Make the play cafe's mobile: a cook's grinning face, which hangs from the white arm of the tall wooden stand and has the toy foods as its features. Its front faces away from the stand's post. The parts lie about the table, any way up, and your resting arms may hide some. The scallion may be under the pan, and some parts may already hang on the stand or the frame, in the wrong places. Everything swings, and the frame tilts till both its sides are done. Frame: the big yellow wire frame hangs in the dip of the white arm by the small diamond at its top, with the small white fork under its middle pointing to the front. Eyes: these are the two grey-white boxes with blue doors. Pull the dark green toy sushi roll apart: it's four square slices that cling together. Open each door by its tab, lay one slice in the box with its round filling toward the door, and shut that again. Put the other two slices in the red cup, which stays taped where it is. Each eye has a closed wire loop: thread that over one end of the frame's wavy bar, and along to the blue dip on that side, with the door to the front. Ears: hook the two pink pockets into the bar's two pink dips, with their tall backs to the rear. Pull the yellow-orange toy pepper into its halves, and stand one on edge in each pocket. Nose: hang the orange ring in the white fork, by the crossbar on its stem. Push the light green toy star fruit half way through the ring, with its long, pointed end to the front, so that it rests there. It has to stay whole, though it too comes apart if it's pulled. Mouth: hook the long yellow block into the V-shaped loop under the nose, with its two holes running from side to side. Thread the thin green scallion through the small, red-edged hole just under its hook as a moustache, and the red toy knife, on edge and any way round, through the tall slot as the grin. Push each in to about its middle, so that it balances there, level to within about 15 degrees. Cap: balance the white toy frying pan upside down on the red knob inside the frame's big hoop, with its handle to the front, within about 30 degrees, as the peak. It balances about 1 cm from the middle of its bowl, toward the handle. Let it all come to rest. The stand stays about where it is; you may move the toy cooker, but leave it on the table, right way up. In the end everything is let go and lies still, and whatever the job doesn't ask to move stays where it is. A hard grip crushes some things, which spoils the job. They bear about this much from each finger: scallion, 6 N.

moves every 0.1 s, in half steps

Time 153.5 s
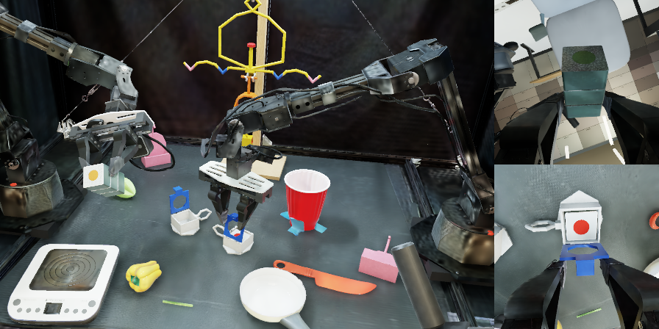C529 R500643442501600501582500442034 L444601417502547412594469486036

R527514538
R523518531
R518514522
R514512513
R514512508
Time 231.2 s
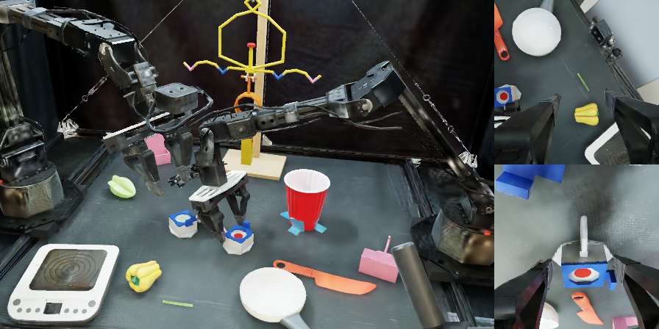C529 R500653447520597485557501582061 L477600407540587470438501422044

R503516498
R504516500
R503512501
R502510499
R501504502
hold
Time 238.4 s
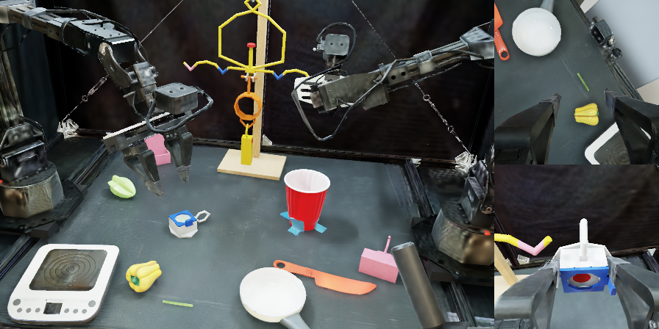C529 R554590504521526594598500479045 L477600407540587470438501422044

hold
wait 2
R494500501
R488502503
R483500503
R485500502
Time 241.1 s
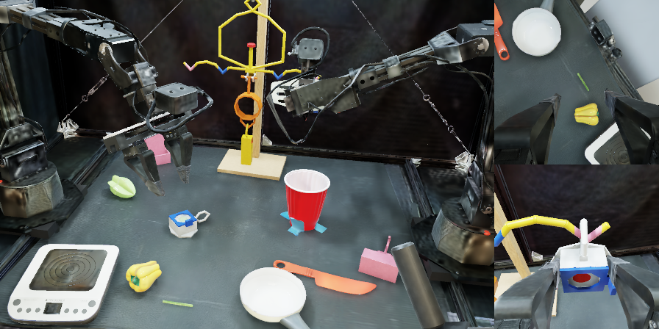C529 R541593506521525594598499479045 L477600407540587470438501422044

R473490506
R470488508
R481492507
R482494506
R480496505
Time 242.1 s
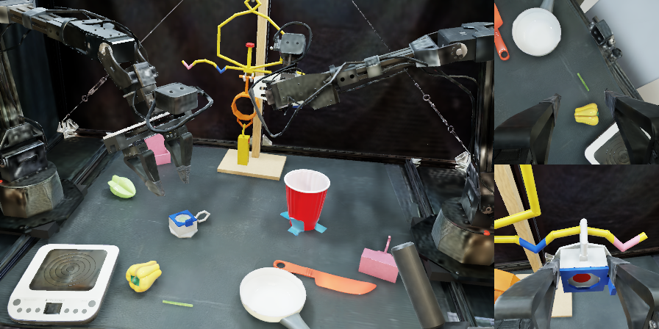C529 R532591508521525594598499479045 L477600407540587470438501422044

R485498502
R488496503
R494498501
hold
hold
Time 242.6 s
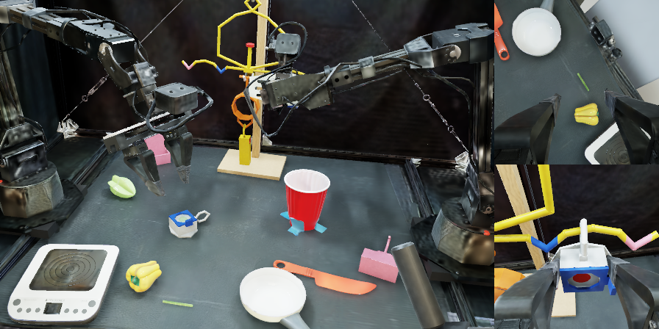C529 R530591509521525594598499479045 L477600407540587470438501422044

hold
R503496501
hold
hold
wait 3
R491494501
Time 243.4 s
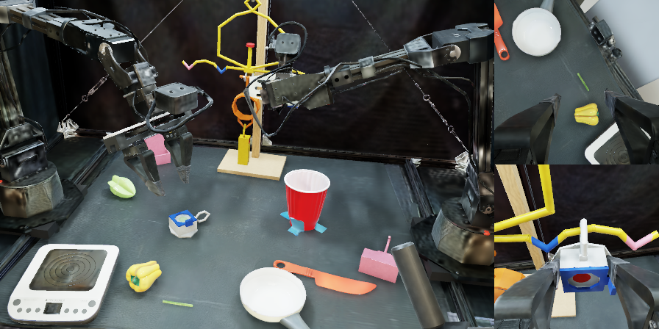C529 R530591509521525594598499478045 L477600407540587470438501422044

R480492502
R477494504
R479502503
R481506504
R483510503
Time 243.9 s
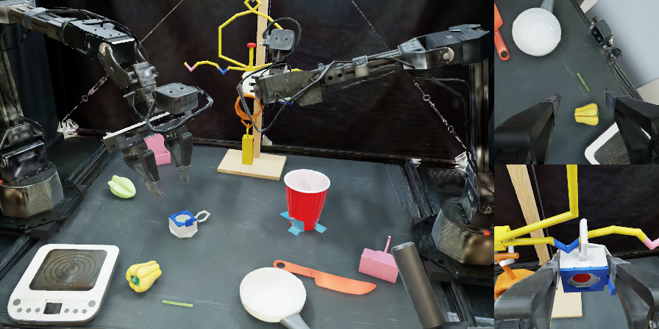C529 R527590510521525594598500478045 L477600407540587470438501422044

R483514503
R483514503
R485514502
R486514504
R492520502
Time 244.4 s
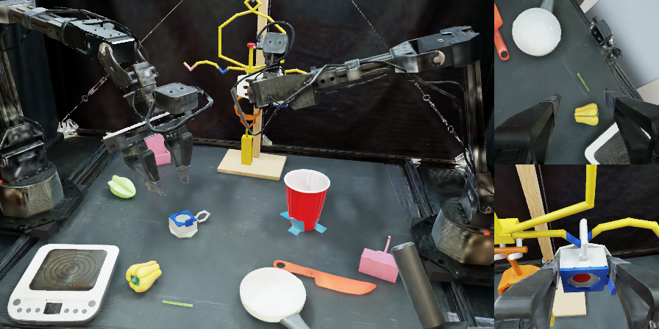C529 R524592510521525594598500478045 L477600407540587470438501422044

R497524502501500497490
R498526501
R500526500
R497524502
R490520503500500500490
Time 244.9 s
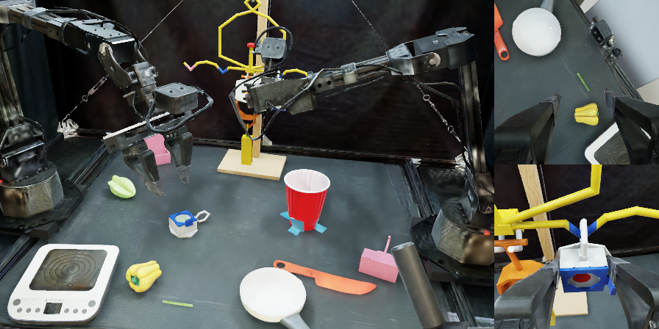C529 R523594510521525595598500478045 L477600407540587470438501422044

R486518504
R481514504
R480512502
R485508502
R491506501
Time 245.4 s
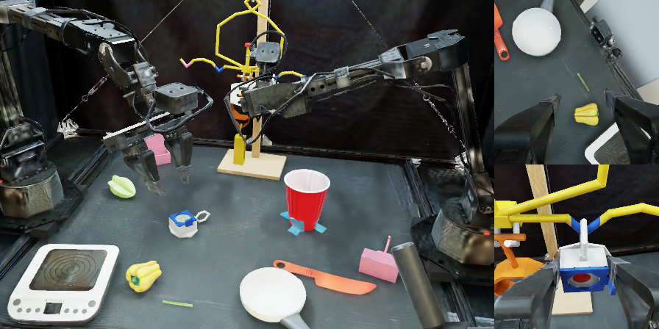C529 R521596511521525595598500478045 L477600407540587470438501422044

R494504501
R496504500
R496504500
R497504502
R496502500
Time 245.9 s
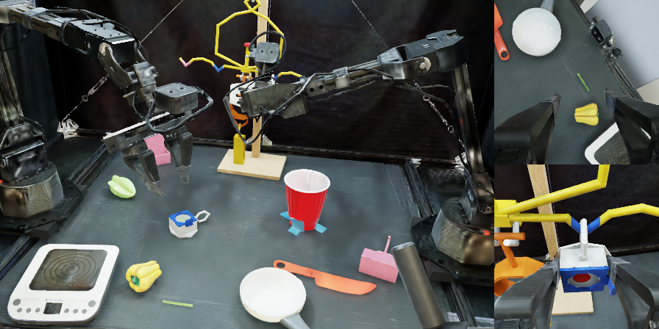C529 R520596511521525595598500478045 L477599407540587470438501422044

hold
hold
hold
hold
R500500500500500500514
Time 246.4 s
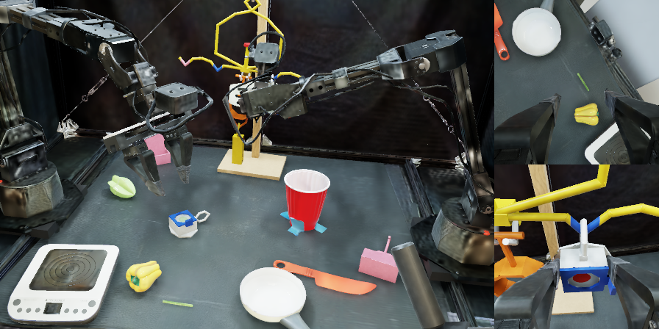C529 R520597511521525595598500478045 L477599407540587470438501422044

R502500499500500500509
R502500499500500500507
hold
hold
hold
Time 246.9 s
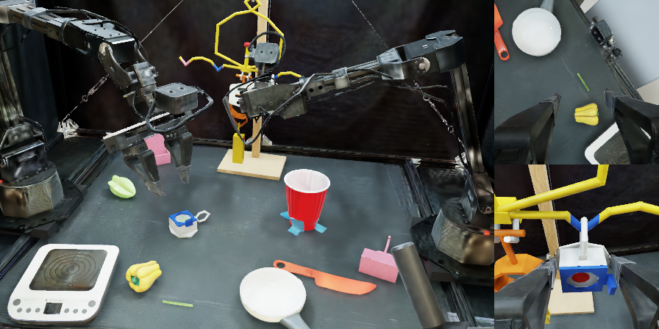C529 R520597511521525595598500478054 L477599407540587470438501422044

R498490489498498501500
R495482480
R493474467
R490470455
R492474463
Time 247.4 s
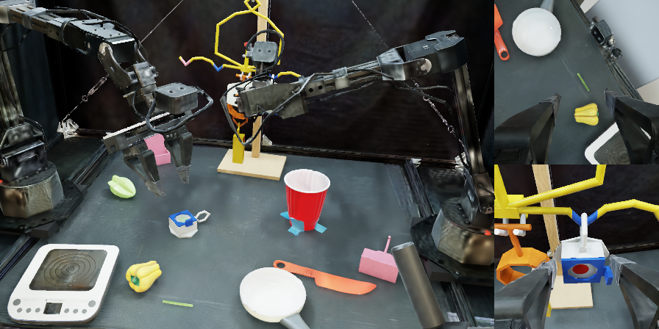C529 R519595506521525595598500478054 L477599407540587470438501422044

R494478466
R496482470
R495482468
R495484471
R497486474
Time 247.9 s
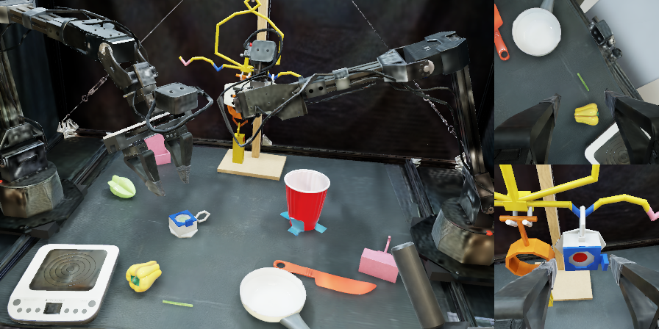C529 R517593501521525595598500478054 L477599407540587470438501422044

R496488481
R498486480
R499482478500500500500
R500484479
R499488487
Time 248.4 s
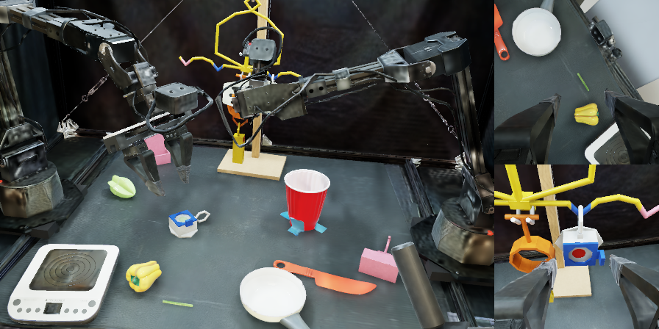C529 R517592498521525595598500478054 L477599407540587470438501422044

R500492493
R501492495
R501492495
R500492493
R500492496
R501492497
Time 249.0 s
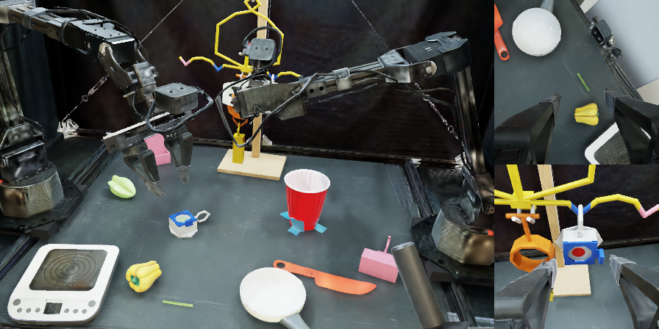C529 R517591498521525595598500478054 L477599407540587470438501422044

R501494497
hold
hold
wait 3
R523482496496496498500 L504516519500490507500
R545464490494494497500 L508530534502480515500
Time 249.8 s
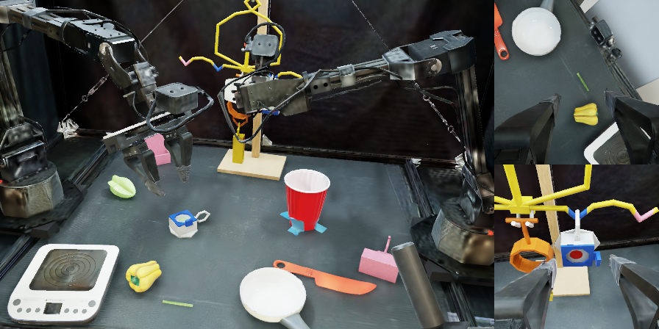C529 R519588497520526594598500479054 L477600408539587470440500420044

R561456485491490496500 L509540548502472520500
R563458482488490495500 L507546556503470521500
R557466483490490494500 L504540551502474520500
R555468484490488494500 L502540552503474521507
R560468484489488493500 L500542551501472522507
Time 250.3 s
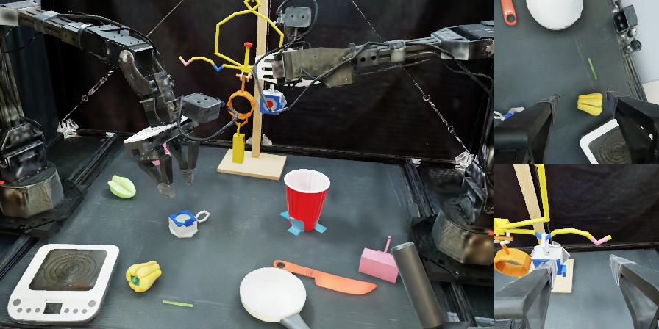C529 R532577493513533593599498487054 L479607417532592478457493410049

R555470484490488494500 L499540549502474520500
R556472486490490494500 L500540551502474520500
R557472483489488493500 L499542554503472521500
R549478485492490493500 L499538549502474520500
R548478486492490493500 L497542555501472522505
